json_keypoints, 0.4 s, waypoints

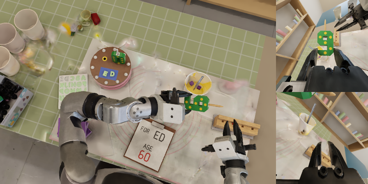R 268 -208 140, 93 21 -29, 35 -72 59, 17. L 278 -70 183, 44 -79 -42, -86 -24 -46, 40. Camera 78 9 924, 24 8 -97, 31 -95 0
{"right": {"points": [155.7, -233.1, 175.6, 261.3, -194.7, 129.5, 274.1, -221.2, 151.3]}, "left": {"points": [225.0, 25.2, 232.6, 252.6, -77.3, 169.0, 303.8, -62.9, 196.2]}}

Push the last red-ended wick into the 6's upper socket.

{"right": {"points": [154.5, -245.1, 137.2, 262.2, -215.7, 89.4, 267.9, -252.9, 94.3]}, "left": {"points": [226.0, 26.8, 231.3, 271.7, -70.0, 176.1, 288.8, -65.0, 185.1]}}
